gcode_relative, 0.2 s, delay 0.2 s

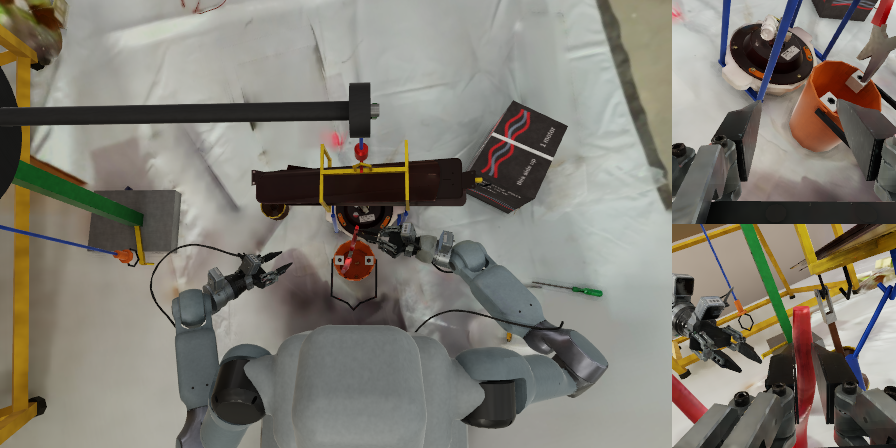R 341 7 347, 24 97 0, 93 -23 -30, 13. L 279 231 267, 49 -71 -51, -67 -68 30, 49. Camera 127 -7 1591, 19 7 -98, 1 -100 -6

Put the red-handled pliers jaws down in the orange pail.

T1 G91 G1 X-1.5 Y0.5 Z-24.0 A0.1 B0.2 C-0.1 S0.0
T2 G91 G1 X0.0 Y0.0 Z0.0 A0.0 B0.0 C0.0 S50.1
